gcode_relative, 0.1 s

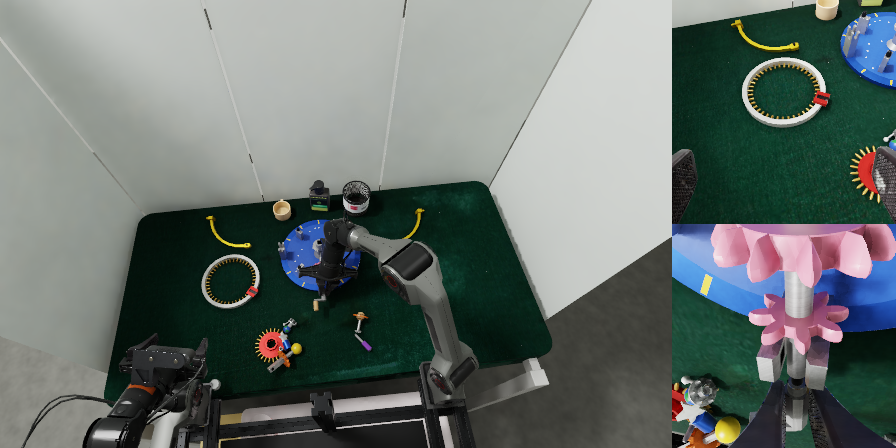R 263 -26 53, -33 23 -92, 0 -97 -25, 13. L 90 284 258, 82 -10 -56, -16 -99 -6, 100. Camera -141 -42 1051, 53 -3 -85, -8 -100 -1

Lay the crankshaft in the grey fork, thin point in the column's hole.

T1 G91 G1 X-0.2 Y0.5 Z0.3 A0.1 B0.5 C0.1 S25.4
T2 G91 G1 X2.8 Y-4.3 Z-3.2 A-2.7 B2.5 C1.2 S95.3
